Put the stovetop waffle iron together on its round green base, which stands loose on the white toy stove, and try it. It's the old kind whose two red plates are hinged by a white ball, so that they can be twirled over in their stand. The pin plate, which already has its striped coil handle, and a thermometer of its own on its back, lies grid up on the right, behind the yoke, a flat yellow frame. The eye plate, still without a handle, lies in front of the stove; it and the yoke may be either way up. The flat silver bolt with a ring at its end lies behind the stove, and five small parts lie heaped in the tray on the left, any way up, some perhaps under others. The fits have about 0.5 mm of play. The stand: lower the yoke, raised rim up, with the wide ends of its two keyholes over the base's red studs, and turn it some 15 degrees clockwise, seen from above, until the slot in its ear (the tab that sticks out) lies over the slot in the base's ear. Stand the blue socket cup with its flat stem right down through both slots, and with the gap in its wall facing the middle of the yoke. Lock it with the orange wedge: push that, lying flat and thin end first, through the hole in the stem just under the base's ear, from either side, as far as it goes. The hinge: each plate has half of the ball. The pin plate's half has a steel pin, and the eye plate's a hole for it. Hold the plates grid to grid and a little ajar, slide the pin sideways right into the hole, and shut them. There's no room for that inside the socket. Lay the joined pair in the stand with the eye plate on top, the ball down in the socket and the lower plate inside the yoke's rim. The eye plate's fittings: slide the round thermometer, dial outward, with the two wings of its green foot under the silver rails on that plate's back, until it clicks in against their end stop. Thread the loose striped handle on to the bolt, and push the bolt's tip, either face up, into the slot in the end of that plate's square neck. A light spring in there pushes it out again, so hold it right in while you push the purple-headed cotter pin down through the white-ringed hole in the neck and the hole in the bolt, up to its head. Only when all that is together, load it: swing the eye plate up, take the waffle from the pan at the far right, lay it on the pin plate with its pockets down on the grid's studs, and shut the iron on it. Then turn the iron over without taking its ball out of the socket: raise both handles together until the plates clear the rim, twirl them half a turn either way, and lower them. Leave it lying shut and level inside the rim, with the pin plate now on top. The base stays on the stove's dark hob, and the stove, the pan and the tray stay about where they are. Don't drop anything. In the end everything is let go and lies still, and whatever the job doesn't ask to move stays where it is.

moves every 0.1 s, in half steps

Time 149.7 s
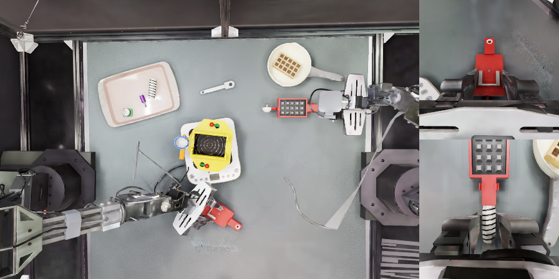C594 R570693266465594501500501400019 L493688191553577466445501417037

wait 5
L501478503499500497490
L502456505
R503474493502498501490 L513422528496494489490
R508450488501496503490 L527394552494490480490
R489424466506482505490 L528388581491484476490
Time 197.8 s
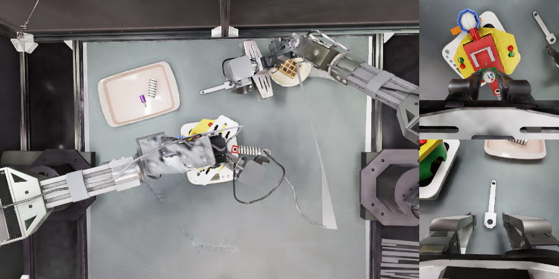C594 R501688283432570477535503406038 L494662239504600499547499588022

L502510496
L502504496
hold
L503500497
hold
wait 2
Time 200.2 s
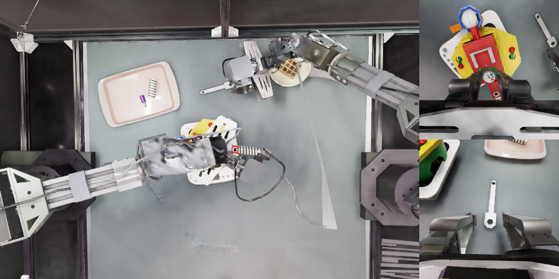C594 R501688283432570477535503406038 L494664239505600500541498591022

L490498502499476502490
L489496499499488502490
L488496497500502500490
L489496495500514500490
L490494498500522500490
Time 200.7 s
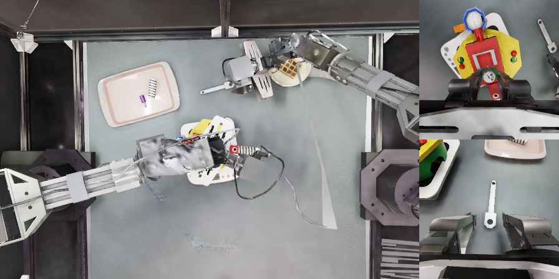C594 R501688283432570477535503406038 L493664239504600500539498592022

L492496498500526500490
L492494498500528500490
L492494503500526500490
L491496505499524502490
L491494505500504500490
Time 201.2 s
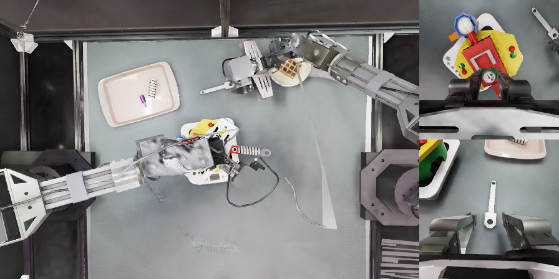C594 R501688283432570477535503406038 L493664239504600499556499583022

L491494505498486499490
L491496505498478499490
L489494506498476499490
L482494505500484500490
L480494506500492500490
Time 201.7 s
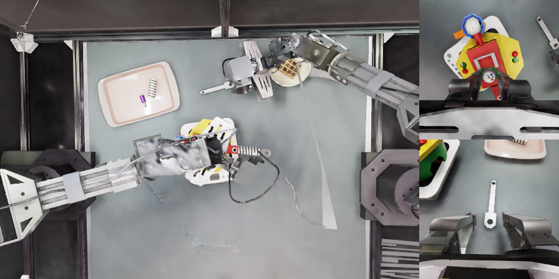C594 R501688283432570477535503406038 L491664239503600500546499589022

L482494505
L481494507
L480494504
L480492504
L479494503
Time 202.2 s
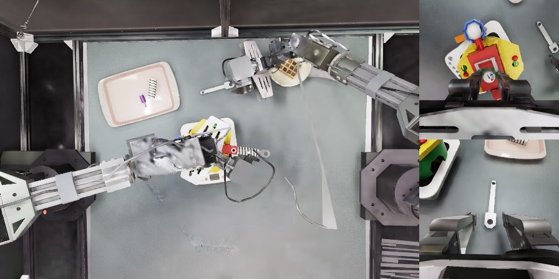C594 R501688283432570477535503406038 L489664239504600500545498589022

L476494504
L477500507
L481500507
L486498507
L486498507
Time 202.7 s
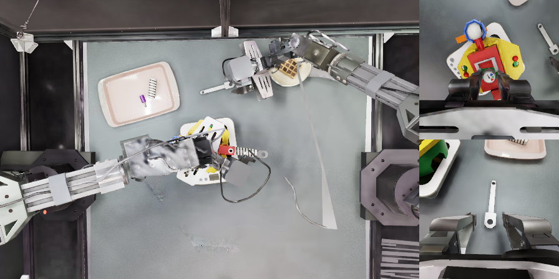C594 R501688283432570477535503406038 L487664239505600500545498589022

L488500508
L500500500500500500490
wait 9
L499500497501494498490
L499498497503488499490
L498498495503484497490
L498498495503484497490
L496498494501484498490
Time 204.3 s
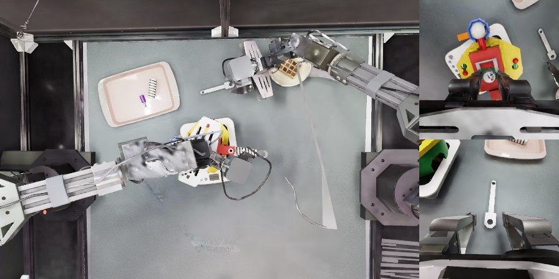C594 R501688283432570477535503406038 L487664239506600502536496593022

L496496494501488498490
L495496491500504500490
L496496489500518500490
L498496490500526500490
L499496493500528500490
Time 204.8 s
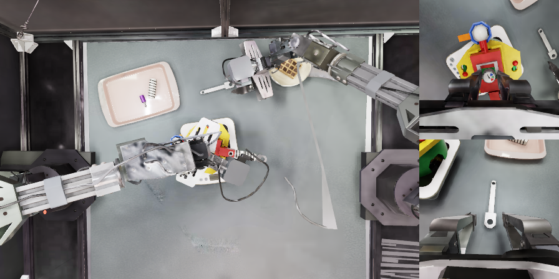C594 R501688283432570477535503406038 L486664239505600502542496591022

L498496495500528500490
L499496497503528499490
L500494500501516498490
L500494500501504498490
L501494498501492498490
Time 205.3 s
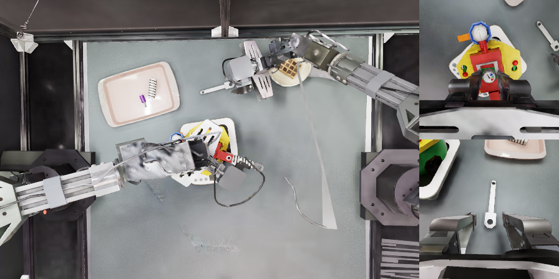C594 R501688283432570477535503406038 L486664238505600501552497585022

L499496497501482498490
L496494500500482496490
L489496499501490494490
L494492499501496494490
L498494499
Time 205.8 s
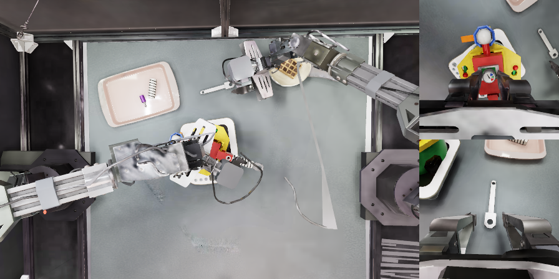C594 R501688283432570477535503406038 L484664239506600502545495589022

L501494498
L503494499
L503494499
L500500500500500500490
L500500500
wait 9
L502500501501500498526
L502500501501500498526
L502498501501500498520
hold
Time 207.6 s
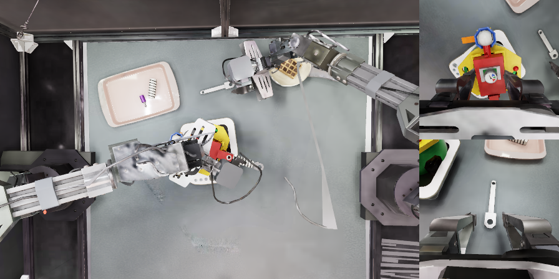C594 R501688283432570477535503406038 L483664239506600502545495589046

hold
hold
L486492507497496501500
L467482514497490503500
L452484522497486503500
